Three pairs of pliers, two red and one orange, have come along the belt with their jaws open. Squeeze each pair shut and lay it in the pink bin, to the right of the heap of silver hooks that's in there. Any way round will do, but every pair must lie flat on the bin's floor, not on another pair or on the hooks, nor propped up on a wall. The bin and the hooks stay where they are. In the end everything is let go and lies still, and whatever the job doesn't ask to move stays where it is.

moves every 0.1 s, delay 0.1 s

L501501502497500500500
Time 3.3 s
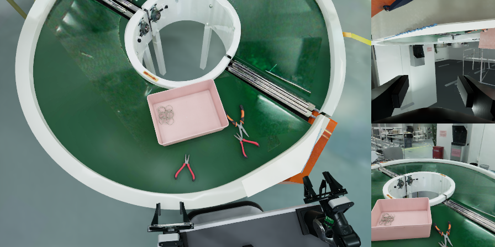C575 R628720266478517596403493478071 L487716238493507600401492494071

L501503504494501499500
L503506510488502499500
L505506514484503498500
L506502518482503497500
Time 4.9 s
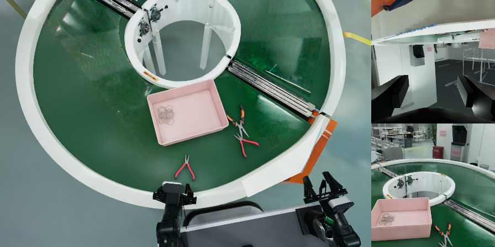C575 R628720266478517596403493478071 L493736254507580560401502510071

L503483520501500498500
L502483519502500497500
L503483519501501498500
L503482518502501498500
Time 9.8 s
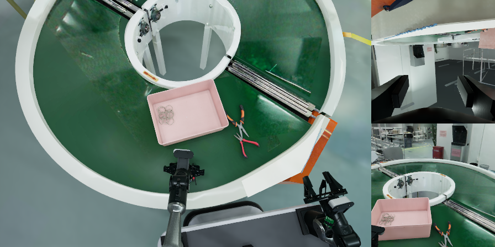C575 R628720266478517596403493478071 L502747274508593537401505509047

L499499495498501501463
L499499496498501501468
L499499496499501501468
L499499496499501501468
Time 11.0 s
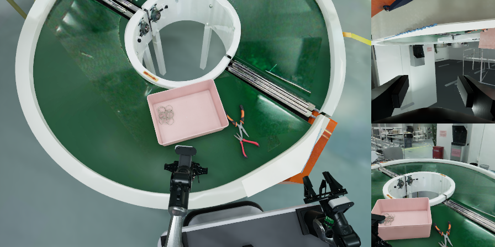C575 R628720266478517596403493478071 L504733275509593535401506510033

L502489509505499499490
L502490509505499499490
L502490509505499499490
L502490509505499499490
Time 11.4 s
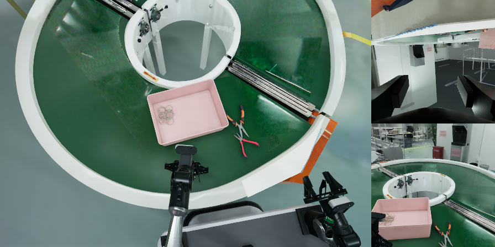C575 R628720266478517596403493478071 L504732275509593535401506509033

L502490509505499499490
L501492508505500499490
L501495506503500499490
L500497504
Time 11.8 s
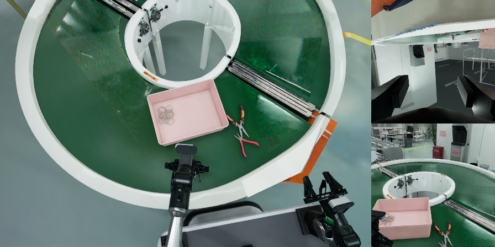C575 R628720266478517596403493478071 L505730277509592538401507509033

L500499502
hold
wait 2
L503493504501500499490
L505485507501499499490
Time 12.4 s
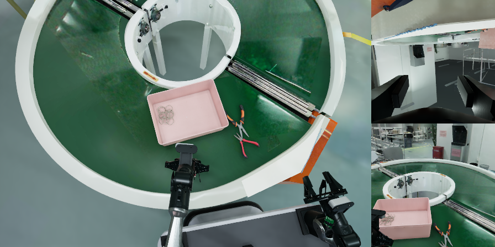C575 R628720266478517596403493478071 L505729278510591539401507509033

L508472518502497497490
L512464525501496496490
L512469530500495495490
L512475531499495495490
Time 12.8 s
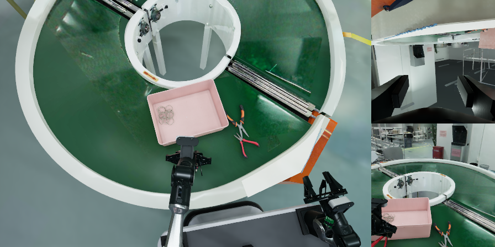C575 R628720266478517596403493478071 L507719286511589544401509506033

L510481532498494495490
L507488520498496497490
L506490522500496497490
L506490528501496497490
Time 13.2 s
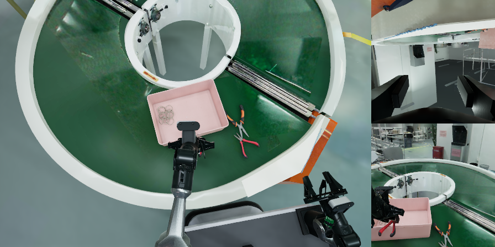C575 R628720266478517596403493478071 L509713297512589545401513501033

L506487536503495496490
L504489525502496497490
L503491525503495497490
L503491530504495496490
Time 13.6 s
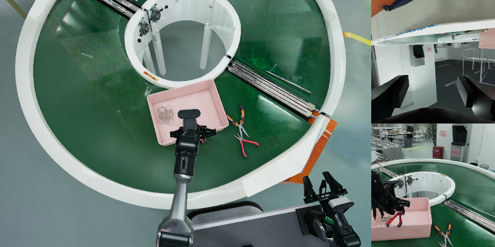C575 R628720266478517596403493478071 L511712308513587547401516497033

L503490537506494495490
L502490526505495496490
L505496523503493495490
L509500526502491493490
